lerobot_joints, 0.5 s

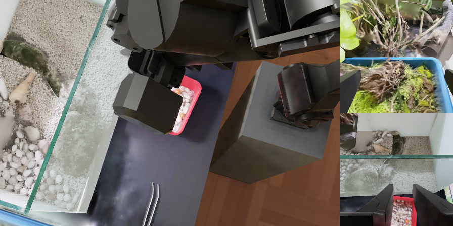R joints 27 59 75 -68 17 23, 242 -163 286, 65 0 -76, -2 -100 -2, 19. L joints 0 69 74 -43 0 0, 352 228 299, 79 -1 -61, 0 -100 1, 86. Camera 148 -2 762, 6 -20 -98, -95 -30 0
{"right_j1.pos": 26.8, "right_j2.pos": 59.4, "right_j3.pos": 75.3, "right_j4.pos": -68.3, "right_j5.pos": 17.1, "right_j6.pos": 23.1, "right_grip.pos": 22, "left_j1.pos": -0.5, "left_j2.pos": 68.7, "left_j3.pos": 73.8, "left_j4.pos": -42.8, "left_j5.pos": 0.4, "left_j6.pos": -0.4, "left_grip.pos": 100}

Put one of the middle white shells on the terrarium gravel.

{"right_j1.pos": 31.9, "right_j2.pos": 56.1, "right_j3.pos": 45.7, "right_j4.pos": -54.2, "right_j5.pos": 16.9, "right_j6.pos": 33.0, "right_grip.pos": 24, "left_j1.pos": -0.5, "left_j2.pos": 68.7, "left_j3.pos": 73.8, "left_j4.pos": -42.8, "left_j5.pos": 0.4, "left_j6.pos": -0.4, "left_grip.pos": 100}
